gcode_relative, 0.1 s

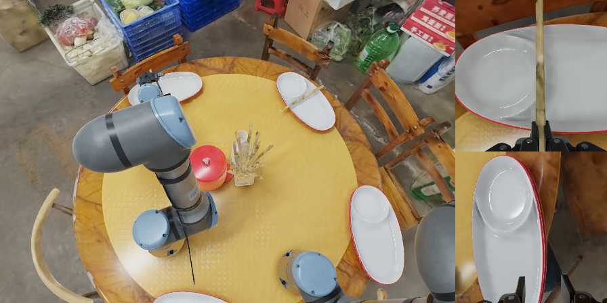R 235 -642 138, -10 48 -87, 20 -85 -49, 40. L 526 453 83, 44 28 -86, 53 -85 0, 8. Camera -51 -5 1074, 39 10 -92, 24 -97 0

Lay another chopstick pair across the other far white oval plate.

T1 G91 G1 X0.0 Y0.0 Z0.0 A0.0 B0.0 C0.0 S39.6
T2 G91 G1 X0.1 Y-0.1 Z-5.2 A0.0 B0.0 C0.0 S0.3
